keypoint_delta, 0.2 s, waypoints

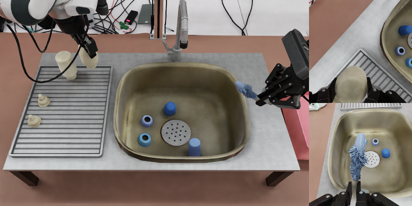R 281 555 387, -57 82 0, 1 1 100, 12. L -212 571 590, 9 98 16, 67 5 -74, 54. Camera 873, 0 83 56, 100 0 0

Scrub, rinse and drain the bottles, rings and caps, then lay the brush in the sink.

R500500500500500512500500488 L500532497480497519534504464
